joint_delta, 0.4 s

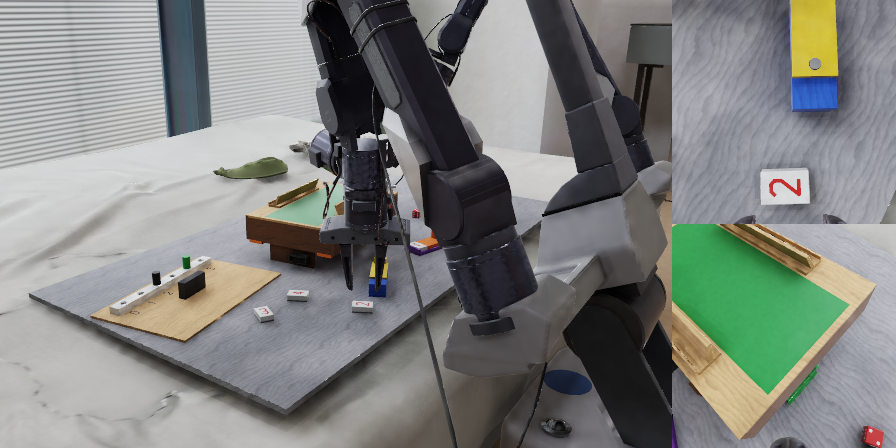R joints 27 99 -58 4 4 -26, 347 -144 148, 24 39 -89, 75 -66 -9, 0. L joints -29 98 -20 -16 8 37, 183 225 69, 4 -10 -99, -88 -47 2, 32. Camera -256 941 436, 54 -78 -32, -82 -57 0

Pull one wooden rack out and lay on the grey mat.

R511540467474558418500 L491344397748462503488
